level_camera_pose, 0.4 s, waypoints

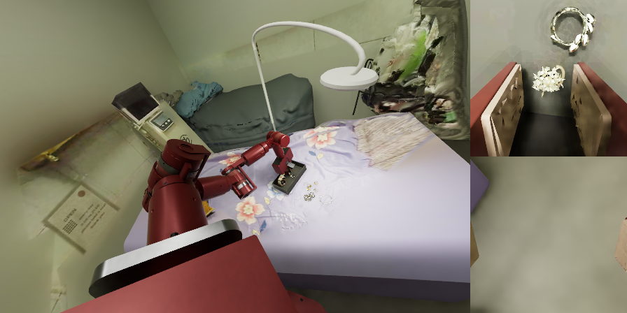R 449 823 -314, 47 85 23, 40 2 -92, 74. L 41 775 645, 13 99 -3, -62 6 -78, 24. Base. Head 68 56. Camera 804, -24 63 74, 93 36 0
R612706171547585523540502408074 L510694411513599497438506422024 B500500500 E500500

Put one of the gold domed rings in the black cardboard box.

R612706171547585522540502408074 L510694411513599497438506422027 E499500
